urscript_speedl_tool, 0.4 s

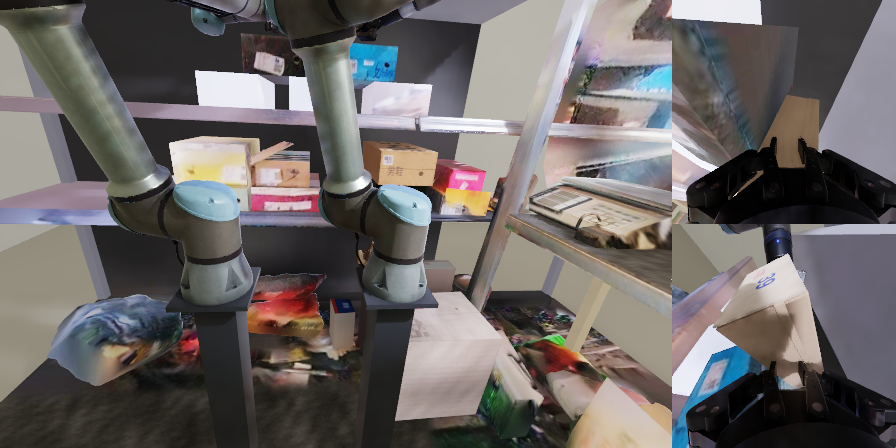R 35 -259 1059, -79 25 57, 0 -92 40, 38. L -163 -265 1053, 54 23 81, -5 -95 30, 37. Camera -2, 2 36 93, 100 -5 0

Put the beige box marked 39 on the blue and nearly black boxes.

speedl(in_tool([-0.011, -0.007, -0.027, 0.07, 0.03, -0.06]), a=5) # right
rq_move(144) # right
speedl(in_tool([0.015, -0.009, -0.025, 0.04, 0.02, 0.06]), a=5) # left
rq_move(144) # left
